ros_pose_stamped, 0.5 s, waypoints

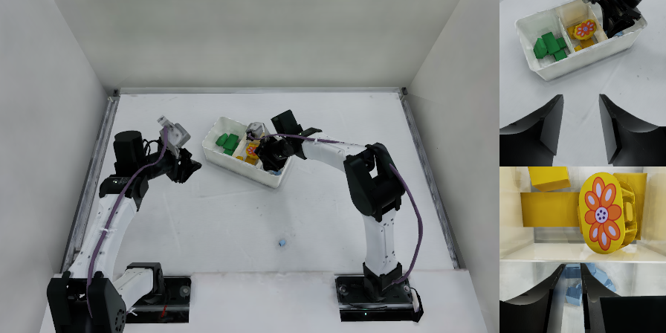R 394 -19 39, 24 57 -79, 91 -41 -2, 15. L 305 192 218, 61 -71 -36, -75 -66 2, 41. Camera -173 42 969, 52 -1 -86, -1 -100 0
right_pose: {position: {x: 0.3945, y: -0.0190, z: 0.0385}, orientation: {x: -0.796, y: -0.509, z: -0.270, w: 0.184}}
right_gripper: {position: 0.0147}
left_pose: {position: {x: 0.3049, y: 0.1924, z: 0.2176}, orientation: {x: 0.753, y: -0.336, z: 0.513, w: 0.240}}
left_gripper: {position: 0.0406}

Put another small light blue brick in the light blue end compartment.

right_pose: {position: {x: 0.3976, y: -0.0198, z: 0.0413}, orientation: {x: -0.799, y: -0.503, z: -0.278, w: 0.179}}
right_gripper: {position: 0.0000}
left_pose: {position: {x: 0.3049, y: 0.1925, z: 0.2174}, orientation: {x: 0.753, y: -0.335, z: 0.513, w: 0.240}}
left_gripper: {position: 0.0401}
